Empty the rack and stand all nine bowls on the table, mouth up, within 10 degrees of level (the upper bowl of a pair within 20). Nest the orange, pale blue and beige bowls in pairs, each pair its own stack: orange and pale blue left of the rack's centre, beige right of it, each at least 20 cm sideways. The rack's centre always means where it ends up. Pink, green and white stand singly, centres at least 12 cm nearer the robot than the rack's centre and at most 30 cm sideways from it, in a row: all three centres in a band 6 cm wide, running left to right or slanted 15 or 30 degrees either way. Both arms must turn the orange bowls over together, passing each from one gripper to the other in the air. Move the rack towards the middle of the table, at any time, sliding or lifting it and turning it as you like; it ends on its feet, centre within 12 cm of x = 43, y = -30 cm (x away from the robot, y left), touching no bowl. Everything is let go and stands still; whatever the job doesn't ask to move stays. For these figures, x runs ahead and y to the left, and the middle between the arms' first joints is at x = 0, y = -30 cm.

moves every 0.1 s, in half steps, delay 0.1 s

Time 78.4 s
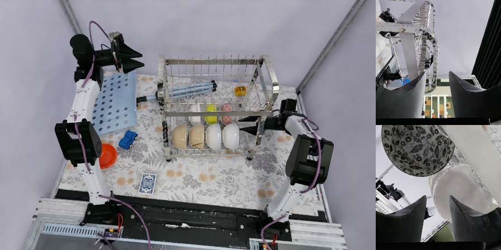C559 R563705378421549537517576437040 L464633400598498520496400505037

R500496500 L521492480512508501500
R500496500 L523490481514508502500
R500496500 L523492481512508501500
R498496500 L521494480510508501500
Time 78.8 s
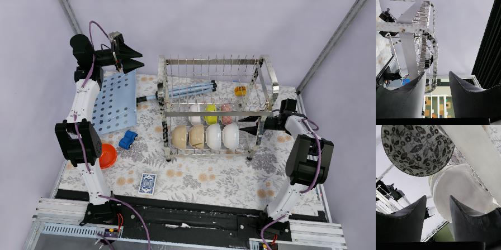C559 R563705378421549537517576437040 L464633400598497520496400505037

R498496500 L520494482510508501500
R500496500 L520494482510508501500
L522496483510508501500
R500496502 L520496482510508503500
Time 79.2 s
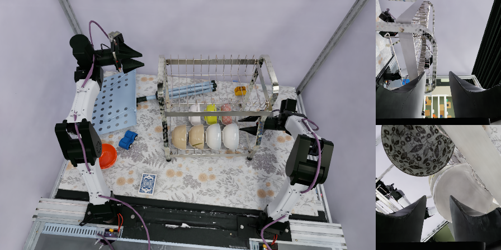C559 R563705378421549537517576437040 L464632400598497520496400504037

R498496502 L520498482510508503500
R500496502 L520498482510508503500
R500496502 L523492481512508501500
R502496502 L521490480512508501500
